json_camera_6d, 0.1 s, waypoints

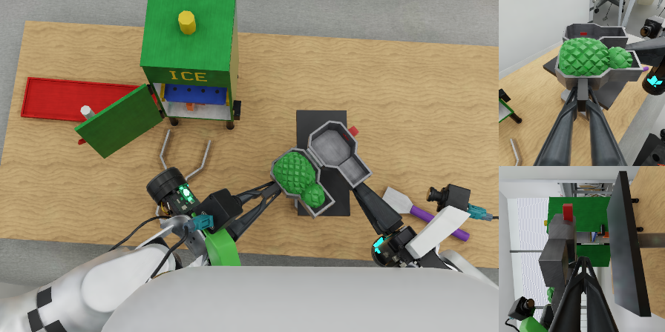R 126 19 643, -60 -77 21, 1 25 97, 0. L 22 30 615, 78 -50 39, 60 78 -20, 8. Camera 811, 0 -24 -97
{"right": {"position": [0.126, 0.019, 0.643], "rotation": [0.802, -0.580, 0.142, 0.011, 0.251, 0.968], "gripper": 0.000}, "left": {"position": [0.022, 0.030, 0.615], "rotation": [0.205, -0.383, -0.901, 0.598, 0.778, -0.195], "gripper": 0.008}}

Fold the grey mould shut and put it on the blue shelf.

{"right": {"position": [0.128, 0.005, 0.609], "rotation": [0.805, -0.577, 0.139, 0.004, 0.239, 0.971], "gripper": 0.000}, "left": {"position": [0.021, 0.030, 0.615], "rotation": [0.194, -0.386, -0.902, 0.601, 0.773, -0.202], "gripper": 0.000}}
